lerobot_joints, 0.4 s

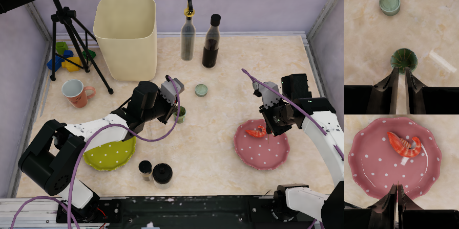R joints 3 67 51 -50 -10 -24, 235 -274 121, 36 21 -91, 50 -87 0, 0. L joints -36 90 44 16 11 8, 328 30 107, 57 -66 -49, -76 -65 -1, 7. Camera -159 30 953, 48 1 -88, -1 -100 -1
{"right_j1.pos": 3.3, "right_j2.pos": 66.8, "right_j3.pos": 50.5, "right_j4.pos": -50.1, "right_j5.pos": -10.2, "right_j6.pos": -24.4, "right_grip.pos": 0, "left_j1.pos": -36.4, "left_j2.pos": 90.2, "left_j3.pos": 44.3, "left_j4.pos": 16.1, "left_j5.pos": 11.0, "left_j6.pos": 7.6, "left_grip.pos": 8}

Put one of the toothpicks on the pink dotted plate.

{"right_j1.pos": 2.7, "right_j2.pos": 66.1, "right_j3.pos": 49.6, "right_j4.pos": -51.0, "right_j5.pos": -11.2, "right_j6.pos": -25.1, "right_grip.pos": 0, "left_j1.pos": -36.4, "left_j2.pos": 90.2, "left_j3.pos": 44.3, "left_j4.pos": 16.1, "left_j5.pos": 11.0, "left_j6.pos": 7.6, "left_grip.pos": 8}
